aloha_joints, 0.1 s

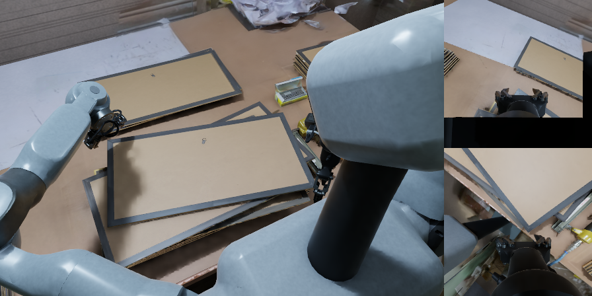R joints -76 -79 20 133 123 -29 -31, 223 -239 106, -18 10 -98, 60 -77 -19, 89. L joints 137 49 -98 -78 -158 26 -55, 674 233 121, 47 -2 -88, 31 -93 18, 89. Camera -95 219 911, 56 -28 -78, -44 -90 0
[2.390, 0.850, -1.717, -1.370, -2.750, 0.452, -0.952, 1.00, -1.318, -1.378, 0.353, 2.330, 2.155, -0.515, -0.542, 1.00]

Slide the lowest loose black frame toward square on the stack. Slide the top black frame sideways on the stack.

[2.445, 0.840, -1.782, -1.367, -2.716, 0.465, -0.977, 1.00, -1.356, -1.389, 0.365, 2.339, 2.202, -0.498, -0.492, 1.00]
